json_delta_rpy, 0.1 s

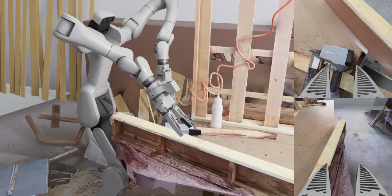R 467 -271 256, 68 2 -73, 4 -100 1, 87. L 188 107 173, 23 -23 -95, -73 -68 -1, 76. Base. Camera 983 -1493 877, -47 81 -34, 87 50 0

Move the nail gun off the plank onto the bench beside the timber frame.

{"right": {"position": {"x": -1.9, "y": -1.0, "z": -3.0}, "rotation": {"roll": 0.2, "pitch": 0.3, "yaw": -0.2}, "grip": 0.73}, "left": {"position": {"x": -2.6, "y": 11.0, "z": -10.8}, "rotation": {"roll": 0.3, "pitch": 0.3, "yaw": -2.0}, "grip": 0.65}}
